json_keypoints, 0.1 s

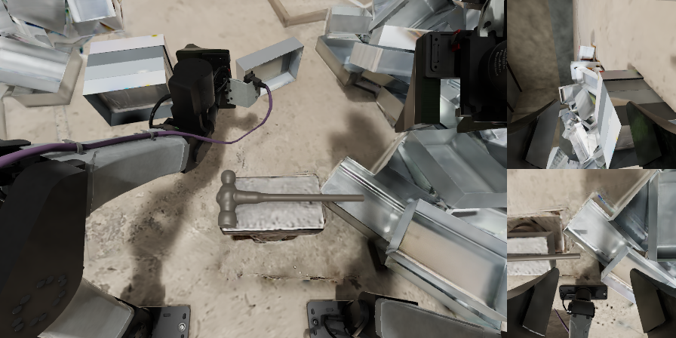R 273 -266 302, 45 -1 -89, -2 -100 0, 87. L 519 109 193, 99 -6 -15, -16 -6 -99, 81. Camera 78 1 559, 44 -3 -90, -2 -100 2
{"right": {"points": [218.9, -264.9, 409.2, 274.6, -212.6, 302.4, 272.2, -319.5, 302.3]}, "left": {"points": [400.1, 116.4, 211.6, 510.7, 106.2, 143.8, 526.3, 112.0, 242.9]}}

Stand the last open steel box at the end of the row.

{"right": {"points": [218.7, -264.8, 409.3, 274.4, -212.5, 302.4, 272.0, -319.4, 302.3]}, "left": {"points": [409.9, 76.2, 221.1, 517.3, 63.6, 148.3, 537.6, 74.2, 247.4]}}
